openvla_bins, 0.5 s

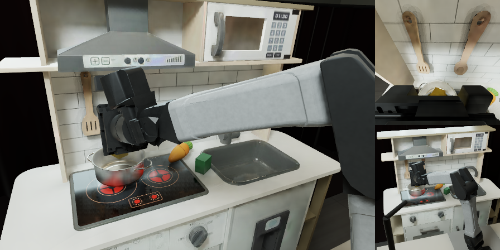R -157 49 567, -46 1 89, 88 -14 45, 35. Camera 355, 5 -92 -39

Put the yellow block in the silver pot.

121 133 146 114 138 126 0
